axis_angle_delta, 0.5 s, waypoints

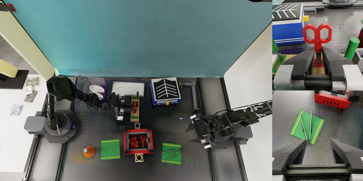R -67 -255 213, -20 54 -82, 94 34 -1, 41. L 112 31 90, 1 -99 -15, -100 -1 0, 11. Camera -232 8 1034, 44 1 -90, 4 -100 1

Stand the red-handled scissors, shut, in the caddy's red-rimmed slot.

right position: 0.0 0.0 0.0; gripper: 4.2
left position: -0.2 0.0 -1.1; rotation: -0.09 -0.66 -0.75 0.6; gripper: 0.0
